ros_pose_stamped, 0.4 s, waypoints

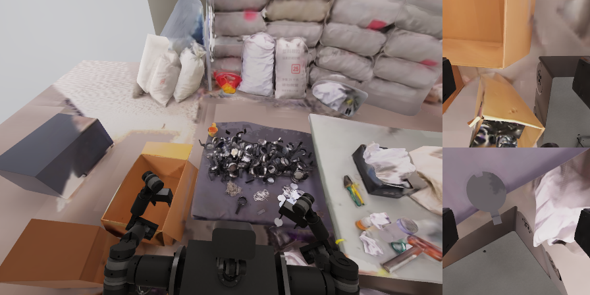R 333 -361 91, -2 4 -100, -54 -84 -2, 86. L 373 410 137, -3 -1 -100, -1 -100 1, 86. Camera -85 26 1214, 66 4 -75, 6 -100 1
right_pose: {position: {x: 0.3325, y: -0.3614, z: 0.0911}, orientation: {x: -0.959, y: 0.284, z: 0.013, w: 0.015}}
right_gripper: {position: 0.0860}
left_pose: {position: {x: 0.3727, y: 0.4098, z: 0.1373}, orientation: {x: 1.000, y: -0.005, z: -0.013, w: 0.003}}
left_gripper: {position: 0.0860}

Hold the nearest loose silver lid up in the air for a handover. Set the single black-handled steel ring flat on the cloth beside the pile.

right_pose: {position: {x: 0.3631, y: -0.3170, z: 0.0499}, orientation: {x: -0.871, y: 0.490, z: -0.002, w: 0.000}}
left_pose: {position: {x: 0.3727, y: 0.4098, z: 0.1373}, orientation: {x: 1.000, y: -0.006, z: -0.013, w: 0.003}}
